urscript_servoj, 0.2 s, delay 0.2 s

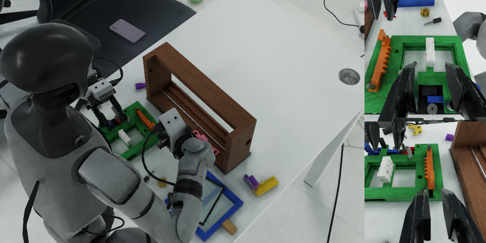R joints -22 -32 26 -7 11 20 54, 241 -12 64, 12 85 -51, 99 -14 0, 16. L joints -18 67 -37 0 -29 -15 -62, 178 96 61, -11 -86 -50, -99 13 0, 33. Camera -168 -475 1054, 40 38 -84, 69 -72 0
servoj([-0.3891, -0.5632, 0.4490, -0.1269, 0.1924, 0.3488, 0.9397]) # right
rq_move(205) # right
servoj([-0.3169, 1.1743, -0.6430, -0.0060, -0.5096, -0.2693, -1.0794]) # left
rq_move(149) # left

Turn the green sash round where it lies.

rq_move(204) # right
servoj([-0.3251, 1.1195, -0.6774, -0.0419, -0.4562, -0.2168, -1.0183]) # left
rq_move(146) # left
